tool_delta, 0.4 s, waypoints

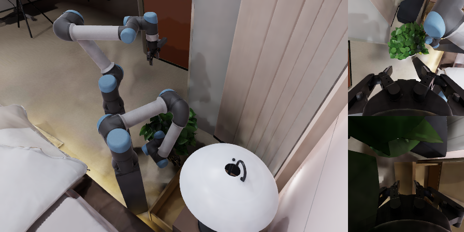R 22 1474 921, 45 83 -33, 67 -56 -49, 42. L -129 798 1285, 1 100 -1, -39 -1 -92, 85. Camera 1660, 0 72 70, 100 0 0

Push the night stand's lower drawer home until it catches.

R499478545500500500458 L500500500
